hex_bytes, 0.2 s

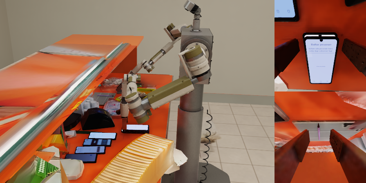R -150 805 2269, -66 75 9, -12 0 -99, 39. L -76 835 1701, -2 100 1, 5 -1 100, 84. Camera 884, 0 34 94, 100 0 0

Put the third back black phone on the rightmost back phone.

8008008008008008008869097787C87B5915807000
